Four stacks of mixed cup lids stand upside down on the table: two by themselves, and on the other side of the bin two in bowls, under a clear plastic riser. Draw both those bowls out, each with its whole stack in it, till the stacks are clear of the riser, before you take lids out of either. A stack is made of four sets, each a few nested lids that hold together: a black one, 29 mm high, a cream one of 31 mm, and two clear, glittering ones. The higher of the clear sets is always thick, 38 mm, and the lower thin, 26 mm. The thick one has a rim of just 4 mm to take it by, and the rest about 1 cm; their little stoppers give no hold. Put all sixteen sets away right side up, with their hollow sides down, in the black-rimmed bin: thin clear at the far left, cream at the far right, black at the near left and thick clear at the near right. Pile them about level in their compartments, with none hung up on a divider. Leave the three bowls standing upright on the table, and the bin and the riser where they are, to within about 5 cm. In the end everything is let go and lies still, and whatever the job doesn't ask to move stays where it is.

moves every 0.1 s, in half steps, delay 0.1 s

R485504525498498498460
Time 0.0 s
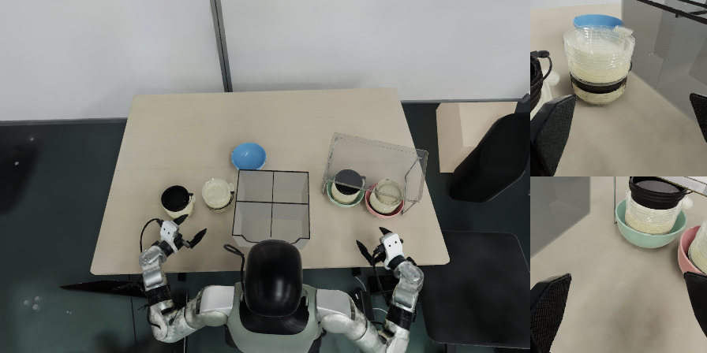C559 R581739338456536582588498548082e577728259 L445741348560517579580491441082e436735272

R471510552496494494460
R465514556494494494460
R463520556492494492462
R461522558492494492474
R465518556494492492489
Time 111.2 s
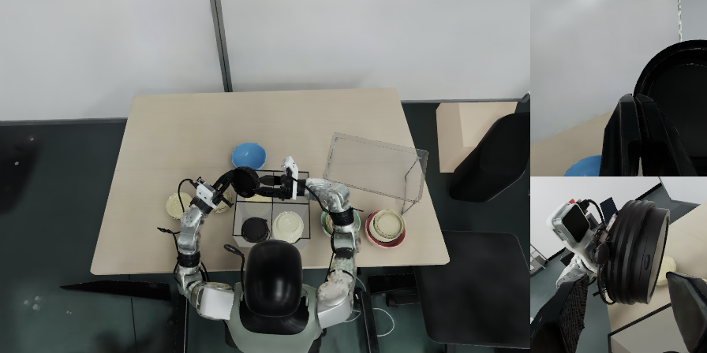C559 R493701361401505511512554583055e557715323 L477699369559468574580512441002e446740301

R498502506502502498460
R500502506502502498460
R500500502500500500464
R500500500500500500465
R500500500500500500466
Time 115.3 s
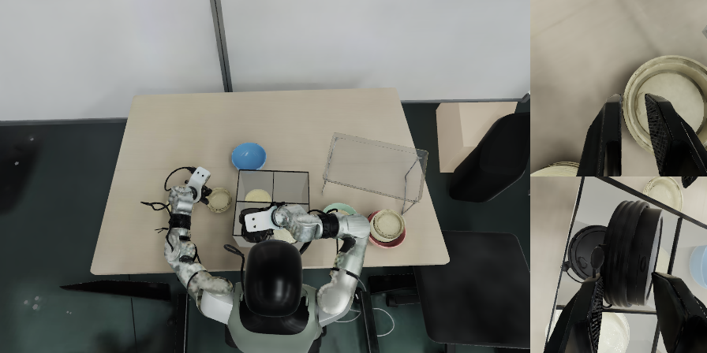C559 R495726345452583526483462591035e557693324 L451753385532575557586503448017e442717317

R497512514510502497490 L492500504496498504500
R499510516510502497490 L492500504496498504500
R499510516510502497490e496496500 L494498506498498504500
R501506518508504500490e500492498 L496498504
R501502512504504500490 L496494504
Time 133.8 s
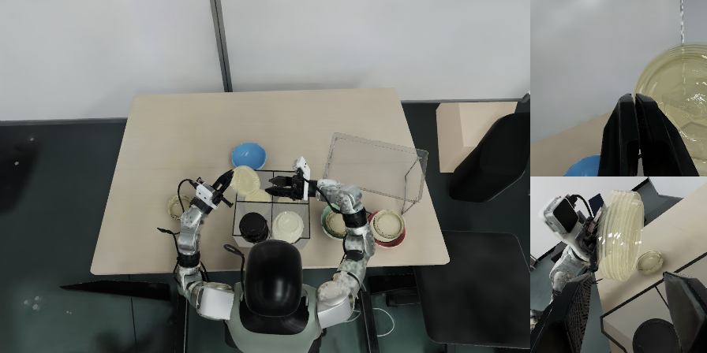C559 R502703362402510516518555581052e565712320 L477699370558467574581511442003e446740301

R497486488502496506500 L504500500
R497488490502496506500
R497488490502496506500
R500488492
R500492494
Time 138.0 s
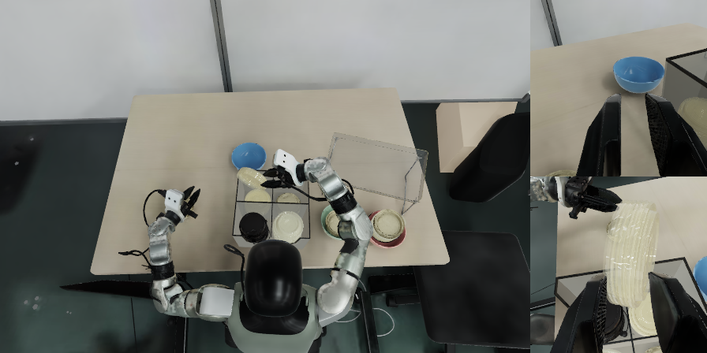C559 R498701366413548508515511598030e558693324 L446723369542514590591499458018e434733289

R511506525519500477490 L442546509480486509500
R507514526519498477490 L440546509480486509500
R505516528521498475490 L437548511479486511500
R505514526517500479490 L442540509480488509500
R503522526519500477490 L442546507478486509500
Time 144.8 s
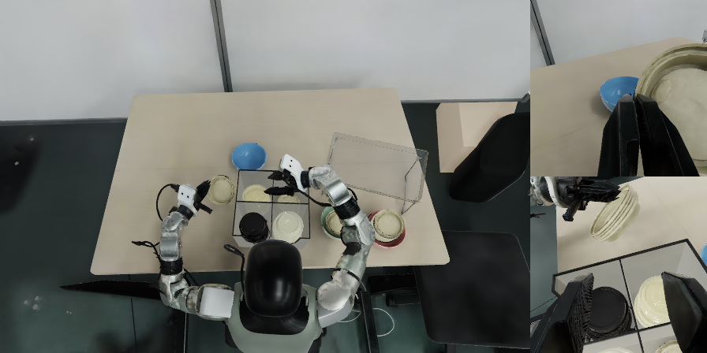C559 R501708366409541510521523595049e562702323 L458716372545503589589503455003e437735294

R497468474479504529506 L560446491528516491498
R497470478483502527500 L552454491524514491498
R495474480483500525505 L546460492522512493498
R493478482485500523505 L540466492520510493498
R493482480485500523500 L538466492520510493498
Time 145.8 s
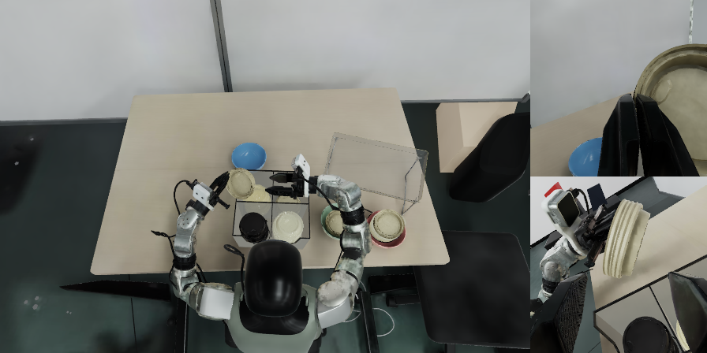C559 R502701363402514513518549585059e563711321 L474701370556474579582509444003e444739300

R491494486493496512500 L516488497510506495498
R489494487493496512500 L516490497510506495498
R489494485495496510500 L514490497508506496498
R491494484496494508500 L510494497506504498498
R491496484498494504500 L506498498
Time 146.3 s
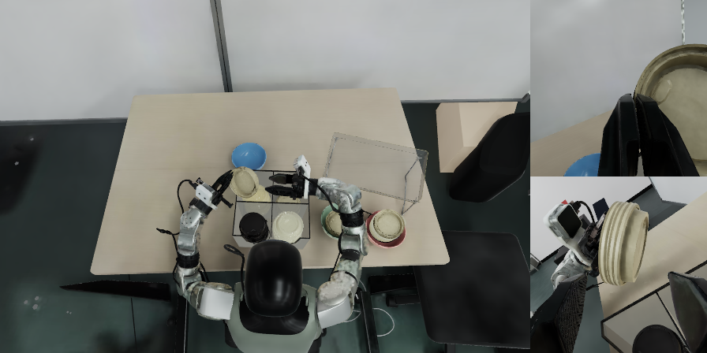C559 R502701363401507515516554582059e562714321 L477699369558468575581511442003e445740301

R491498486498494502500 L504500498
R491498486498494502500
R491498484498492502500
R493500488500494500500
R496502492
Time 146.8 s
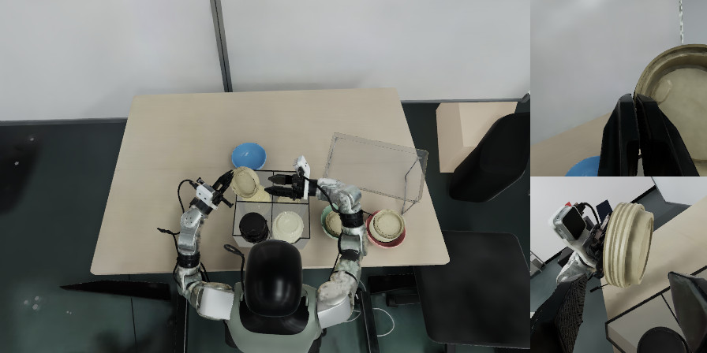C559 R501700362401505514514555582059e562715321 L477699369558467574580512442003e446740301

R498502496
hold
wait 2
R476504503496500504500
R452510509492498506500
R454508508494498506500
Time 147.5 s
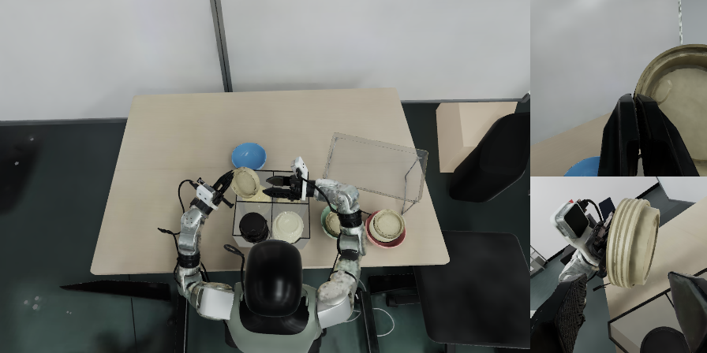C559 R498701361401505511512556582059e561715321 L477699369559467574580511441003e446740301

R475504511
R490500509502504500491
R494500508502504500491
R496498506502504500460
R498500504502502500460
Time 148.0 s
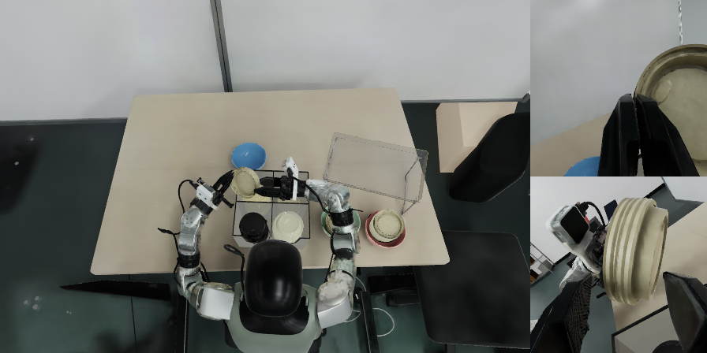C559 R493702361401503511510558581045e557717322 L477699369559467574580511441003e446740301

R498498502502500500463
R498498500502500500465
R498498500502500500465
R498498500502500500465
L500500500500500500516
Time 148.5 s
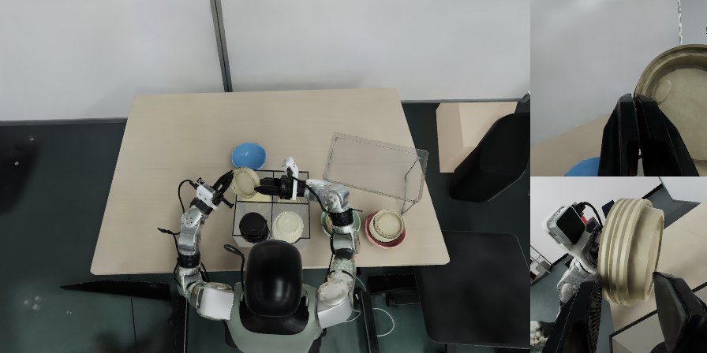C559 R493703362401503511511558581036e557717322 L477699369559466574580512441003e446740301

L500500500500500500516
L489494487500500500512
L478488471
R508502504507500486490 L465484450498498500500
R518510509517502471490 L456480434
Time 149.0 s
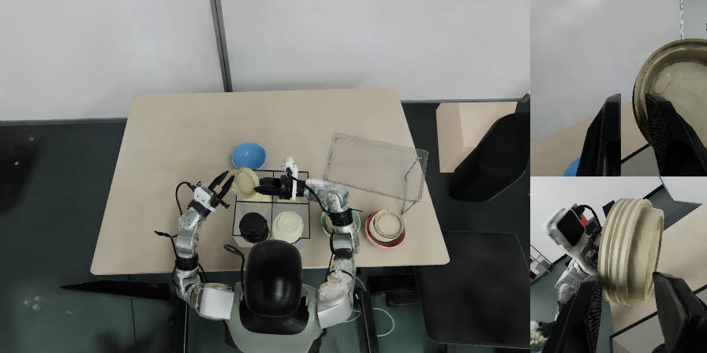C559 R493702362401503511511557582036e557716323 L475699366558468575581511442018e444740298

R535520514520502459490 L452482430492496502500
R547528516520502457490 L448484433484492503500
R557528517520502457490 L453486442478490505500
R561526519522502457490 L454490454476490503500
R563522523524500457490 L456492466476490503500
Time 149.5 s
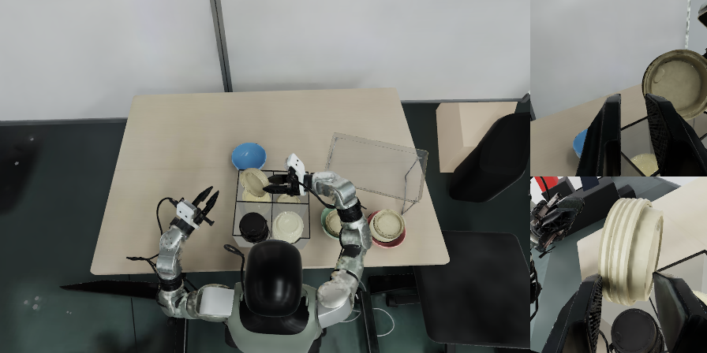C559 R501703363405528512523537590036e562706322 L465697353555479581583507445018e437737287

R565522523524500459490 L457496476474488501500
R565524527522500459490 L459500488474488501500
R566522529522500459490 L458502496472488501500
R560522531524498459490 L458504510472488499510
R560526533524496459490 L457506520472486499510
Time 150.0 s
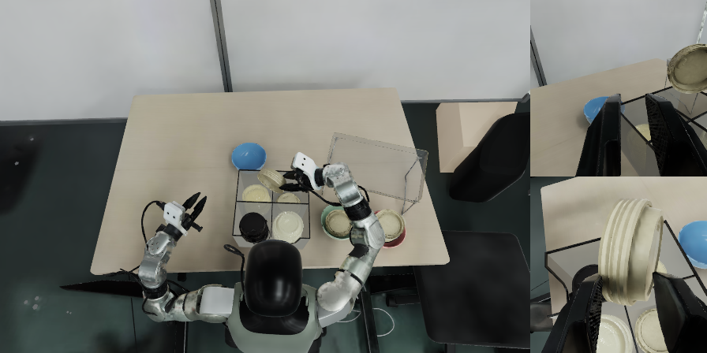C559 R513706367417553516526512596036e566697320 L457697350549498587587499451020e431728284

R552530533524494459490 L458508540472486499513
R550532535524494459490 L461510558472488499509
R542542534524492459490 L468512574478492497513
R538550532524490461490 L470516582482492495509
R525536523517494475490 L475512557490492497505
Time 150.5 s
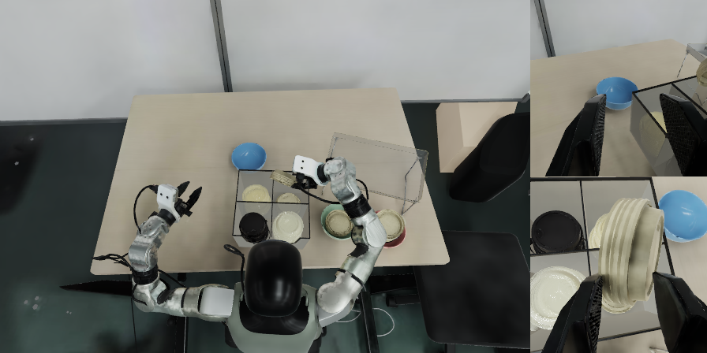C559 R521712372434573520516488598036e566694320 L451698360543514589590491458041e427717289

R519548521515492475490 L481512557494494498507
R517558521515492473490 L485508559498496498507
R515554519513492475490 L485502553
R513546513511494481490 L484508541502498498500
R511540511509496487490 L487504529
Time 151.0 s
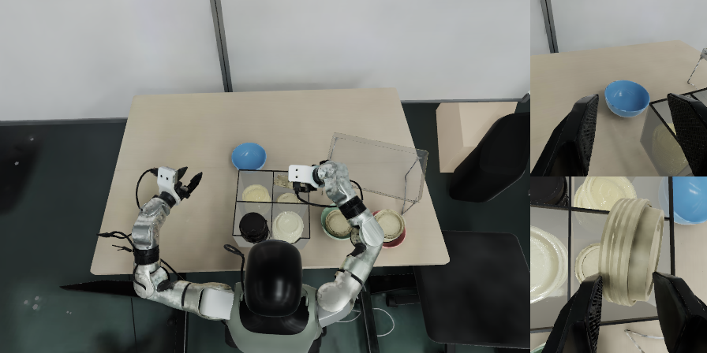C559 R523723374447582522504476597036e566696320 L449701373542517589590487459050e427712296

R511540509507498490490 L489496527508500498500
R511532509507500490490 L491496520506500498500
R509524510506500492490 L491494517506498498500
R509520510506500494490 L491492513506498500500
R509518510506500494490 L493490512506498500500
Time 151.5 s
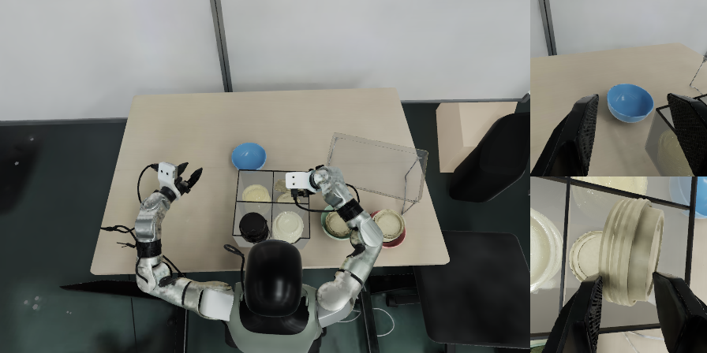C559 R523730375452585523497473596036e566699320 L448702377544515589590486458050e428713299

R511518509506502494490 L493488512506498500500
R508518508504502496490 L493490512506498498500
R508516508504502496490 L493490510506498498500
R508510508 L492488506
R508504508 L492486502
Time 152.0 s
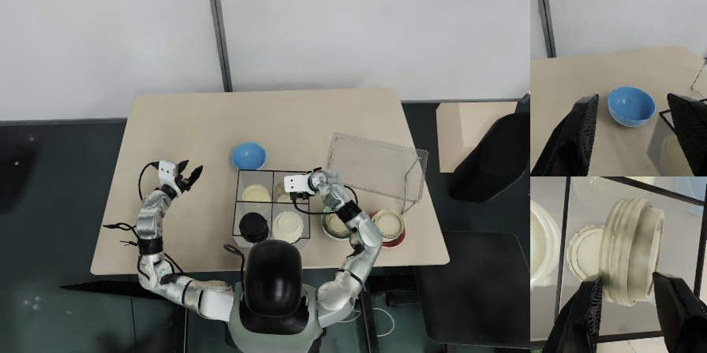C559 R523734375455586523494471595036e566701320 L448703380544513589589485458050e429713301

R508502508 L494486500
R508502508 L494486500
R508502508 L494486500
R508500506 L494488500
R506498506 L494490500
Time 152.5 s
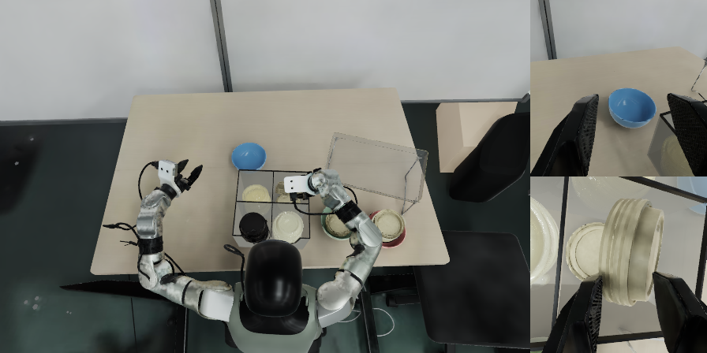C559 R524734375456586524494470595036e566701320 L448702380544512589590486458050e429713301

R504498504 L496494500
R504498502 L498496500
hold
hold
hold
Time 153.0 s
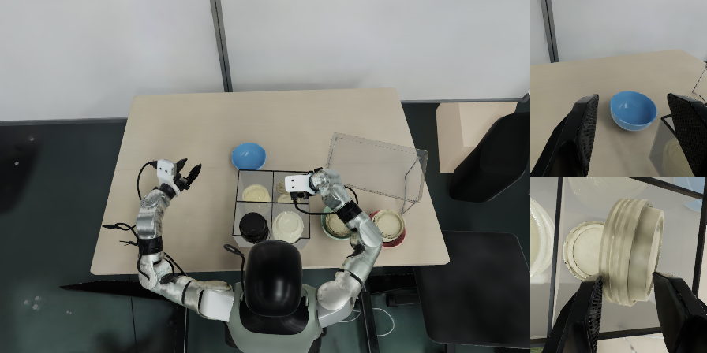C559 R525734376456586525495470595036e566701320 L447701380543511589590486458050e429713301

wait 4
R494530502
R488558505500498500490
R488558505
R490540505
R496518506
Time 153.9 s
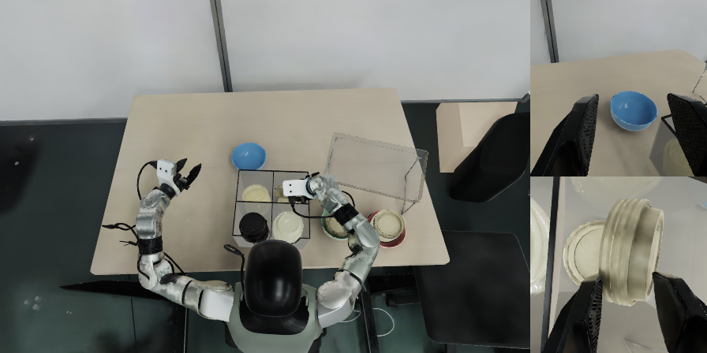C559 R523742376455586525495470595036e565705321 L447701380543511589590486458050e429713301

R496510504
R498504506500498498514
R498500508
R498498504498498498509
hold
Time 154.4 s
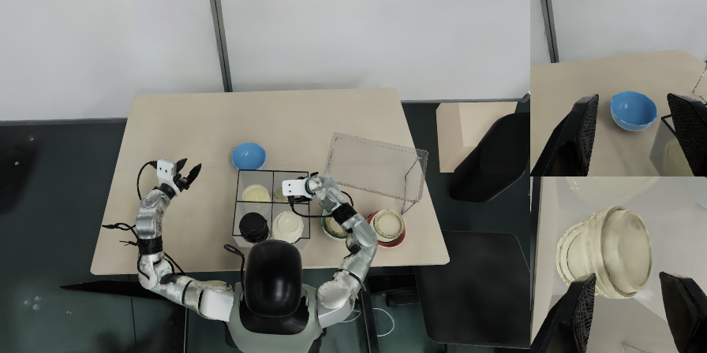C559 R523743377455586525494470595047e565705321 L447701380543511589590486458050e429713301

R506488496
R512474491
R519448489510512499500
R521430489518526501500
R525428483522536503500
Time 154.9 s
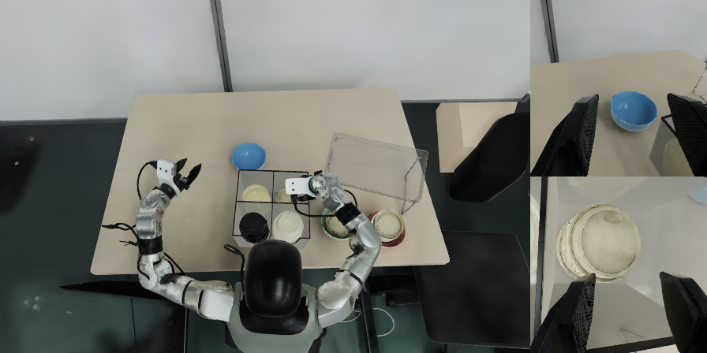C559 R526738377458586529498467594046e567703319 L447701380543511589590486458050e429713301

R523436479520538505500
R531446472520538507500
R538456470518540507500
R550466467517540509500
R556474465515540511500
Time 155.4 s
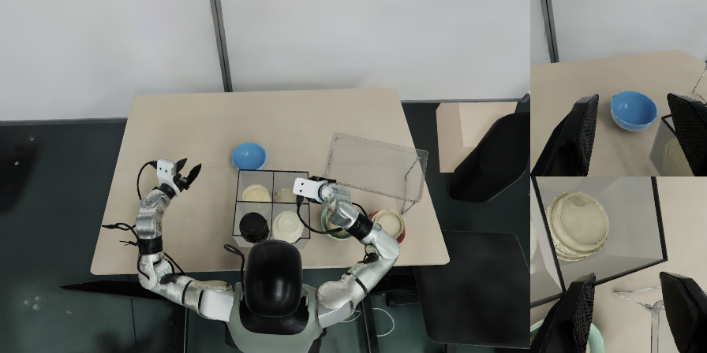C559 R535725372468577554527452584046e576699312 L447701380543511589590486458050e429713301

R566482464513540513500
R568486464513538515500
R547488478509526512500e520522467
R547490480509522514495
R557494479507524516495
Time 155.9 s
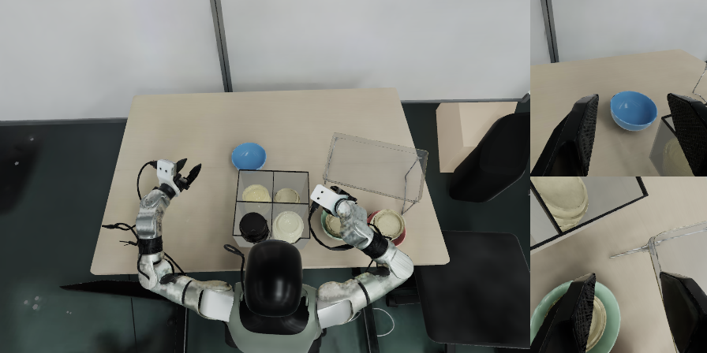C559 R549723365478571567552450570046e582703302 L447701380543511589590486458050e429713301

R563496479507524514500
R559492481507520516492
R565496483507520518493
R569498482505520518500
R571494488507520520493
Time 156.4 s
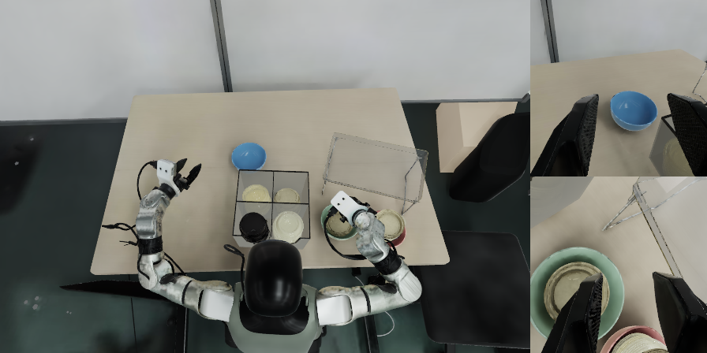C559 R564726359482569571569457559036e586708290 L447701380543511589590486458050e429713301

R576496490505520520493
R584498490505520522500
R584502492501518522493
R586506491499516522493
R586510491497514522500
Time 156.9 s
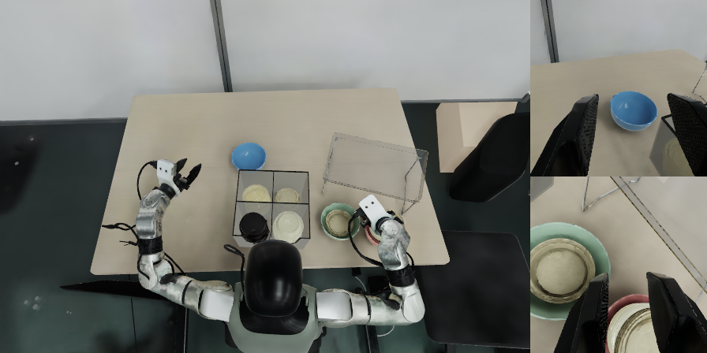C559 R581728355481566573583471548026e587712280 L447701380543511589590486458050e429713301

R588516491495514524494
R588518493493514524495
R582520492493512522500
R558518493493508514500
R548516493493506512500
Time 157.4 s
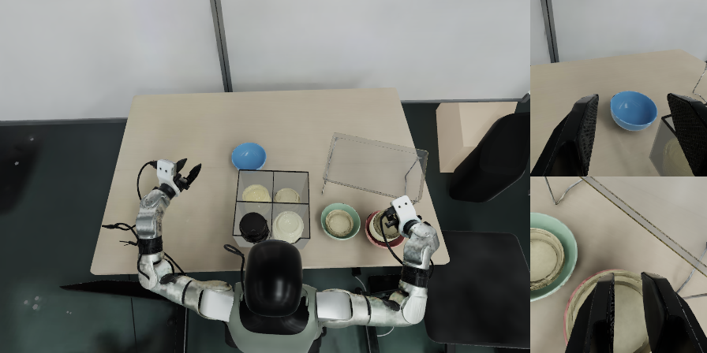C559 R598730354477563574591488539019e587712280 L447701380543511589590486458050e429713301

R542514496493504510500
R542516496493504510500
R536518492492502508500
R530518492492502506500
R526516491492502504500
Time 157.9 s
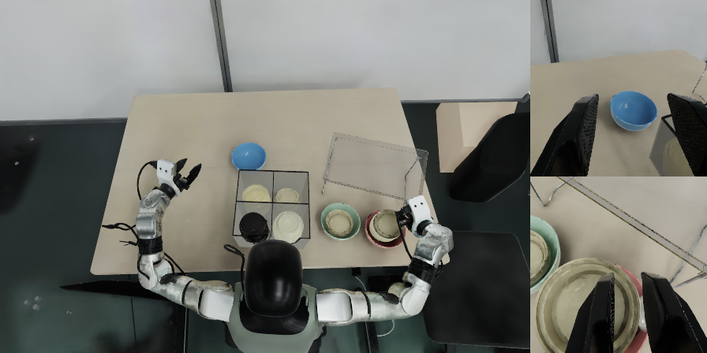C559 R607732355473562574593498536019e587710285 L447701380543511589590486458050e429713301

R522514493492502502500
R520512493492502502500
R520510493494502502500
R520512491494502502500
R516512491494500500500
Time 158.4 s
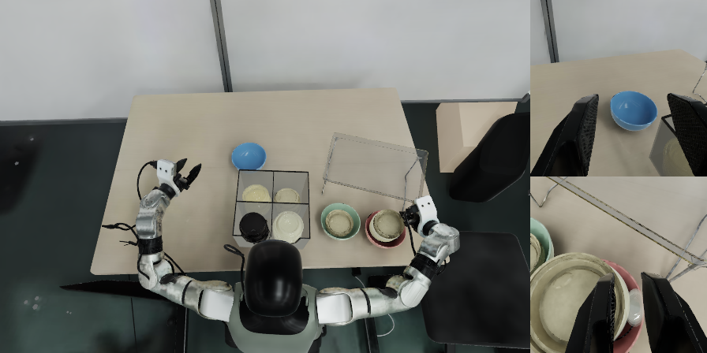C559 R611733355472562574594502534019e587709289 L447701380543511589590486458050e429713301

R508510492494500498500
R504510492494498498500
R500508494
R502506496
R502506494
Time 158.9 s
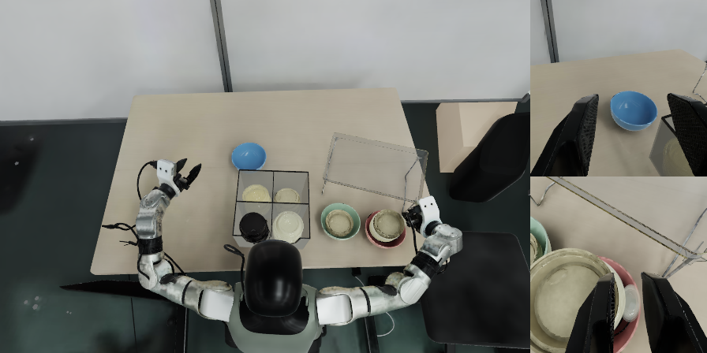C559 R612734354471562573594504534019e586709290 L447701380543511589590486458050e429713301

R500504496
hold
hold
hold
hold
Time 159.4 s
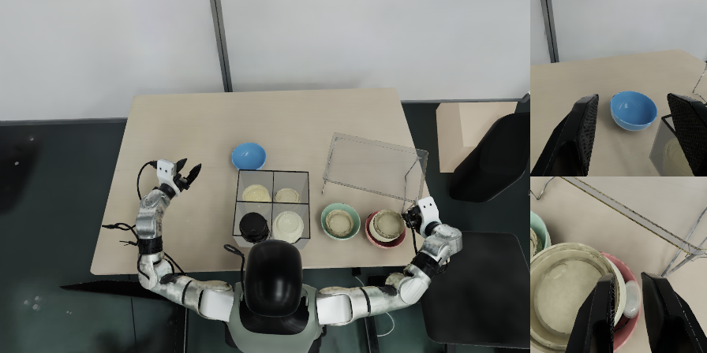C559 R612734354471564572594503535019e586709290 L447701380543511589590486458050e429712301

R496518498 L504500500496508502500
R488538497 L510500497494516504500
R486538501 L516504497490522507500
R488528507 L522510497486522507500
R494510508506500502481 L530512494486524505500
R496510504502500502481 L536514494484524505500
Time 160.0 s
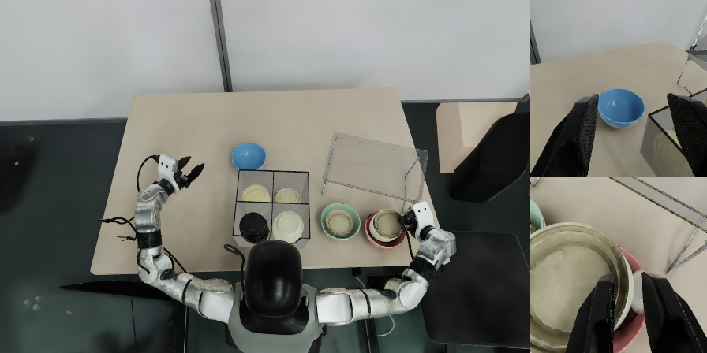C559 R611741353472564571594503535014e586712288 L451699379555515582584487447050e430708304

R498508500500500502493 L544512492486524503500
R496506500 L550512491486524503500
R496502500 L558514489486524501500
R496498500 L559510489486524499500
R496482500 L563508487486526499500
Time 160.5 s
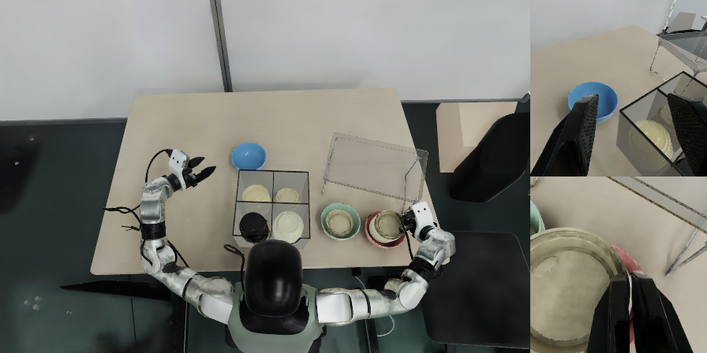C559 R611741353472564571594502535004e586712287 L461698378568522570573484434050e432705309

R498464500 L567506484486526499500
R480450505516496507497 L569506484486524497500
R461446512533492512497 L571506482486524495500
R439444519541490516497 L571504480488524495500
R427438528543490516497 L569502480490524493500
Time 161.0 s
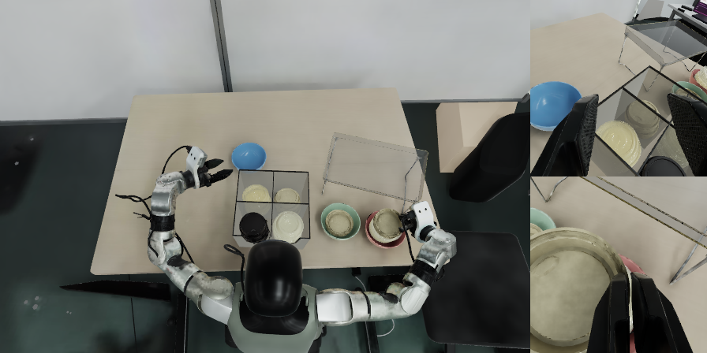C559 R607736353468557575593504537004e587712284 L474699375579526555560477424050e436704314

R437444523537492510497 L555500483492520494500
R437446521533492510497 L553498483494518494500
R435448519533492510497 L553498481494518492500
R431450518531492512497 L557498481492518492500
R431452516531492510497 L555494481494518492505
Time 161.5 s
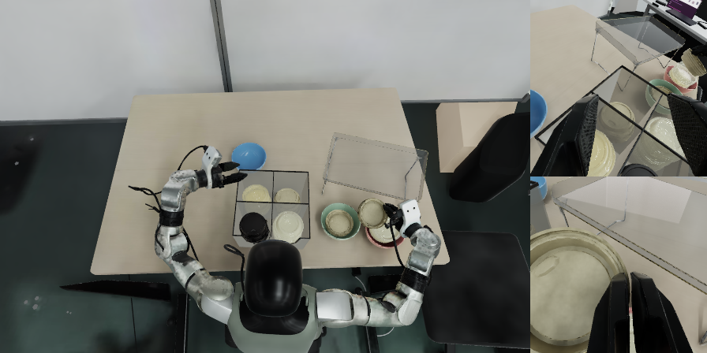C559 R592726358459535584590502543004e585720280 L485699372587526543549470418050e439705318

R429450516531492510497 L555494481493516490505
R427452516531492510497 L555498479493516490500
R425450516531492512497 L555494477493518490500
R425450516531492512497 L553494477493518490500
R423450516531492512497e485526513 L555494477493518490500
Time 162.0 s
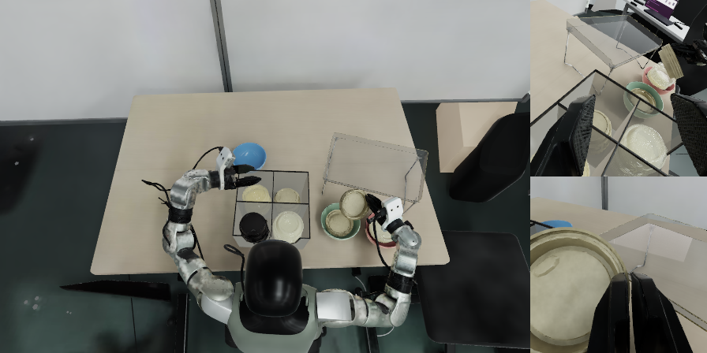C559 R577717362452513587588499548004e582727281 L495699369592523532539464415054e443707321

R423452516529492511497e483524517 L555494477493516488500
R421450516531490510497 L555492477493516488500
R423452514531490512497 L553490475493516486500
R427456512529490513497 L551494475491516488500
R437462511527492511497 L547492476493516488500
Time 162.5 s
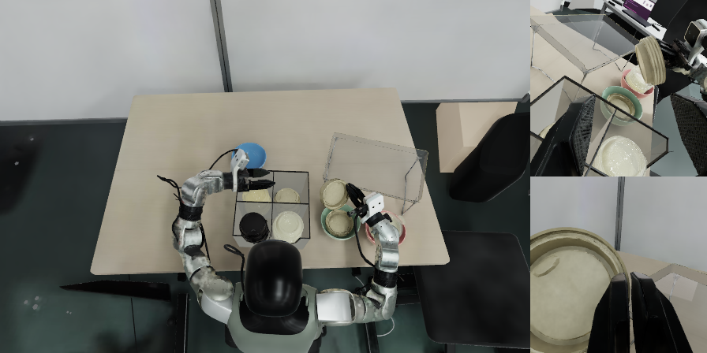C559 R561707366447490584585496553004e577733285 L506699365596518522528457414055e448709324

R446466511524494509497 L541496478495514490500
R456474508520496505497 L535494480495512490500
R470482504514498503497 L525494485498508492500
R474484501514496503497 L525492485498508492500
R476484501514496505497 L525494485498510492500
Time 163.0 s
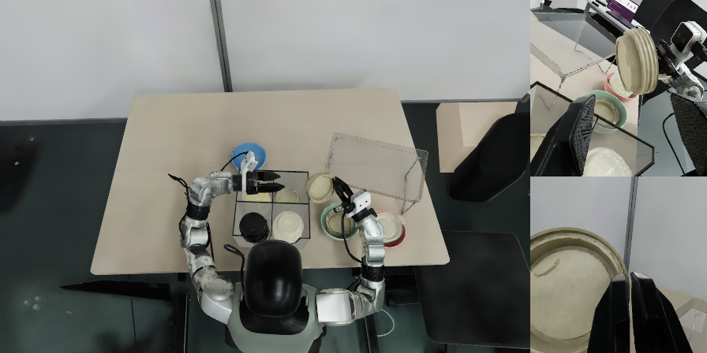C559 R551702368445476580583493555004e573737290 L512699363598514515520452415055e452711326

R476484503516496505497 L529494484498510492500
R480488503512496503497 L525494487498508492500
R482488503512496503497 L523496487498508492500
R482488501512496503497 L523494487498508492500
R480488503512498505497 L523492487498508492500
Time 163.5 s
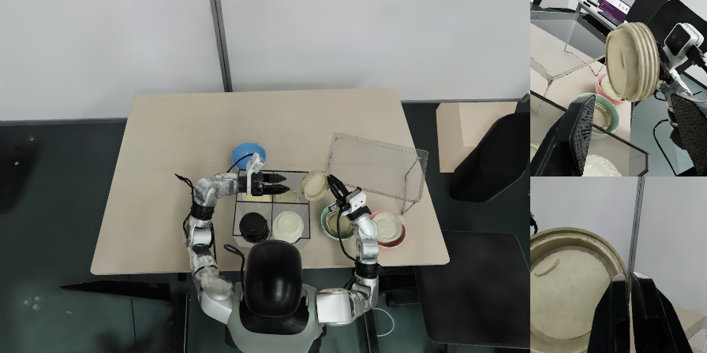C559 R547699368444467576582491557004e570739292 L516700361599511512515449415055e454713326

R484490501510498503497 L519492489498508494500
R490494501506498502497 L514492491500506494500
R494496500 L510494493500504496500
R494496500 L510494491
R494494500 L510494491
